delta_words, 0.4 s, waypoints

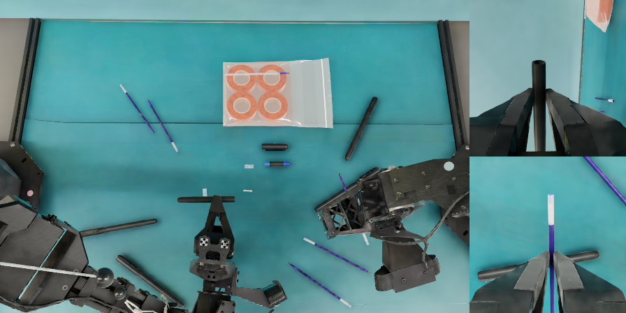R 207 726 122, 5 100 1, -95 5 -31, 2. L -26 699 136, 11 -1 99, -3 100 1, 9. Camera 801, 0 95 30, 100 0 0

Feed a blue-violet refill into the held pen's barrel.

R left 20 up 31 away 10 tipaway 1 cw 42 tipleft 2 close 2 L down 1 tipaway 0 close 9
